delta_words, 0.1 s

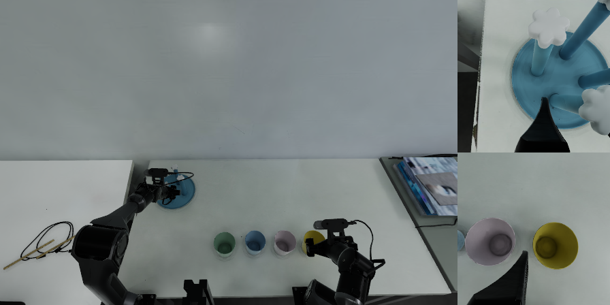R 320 780 268, 3 84 54, 100 -6 4, 95. L -257 851 497, 1 86 52, 100 0 -3, 54. Camera 940, 0 77 64, 100 -1 0

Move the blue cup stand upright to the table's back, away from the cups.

R tipaway 0 open 1 L left 1 up 28 near 23 tipnear 1 open 1
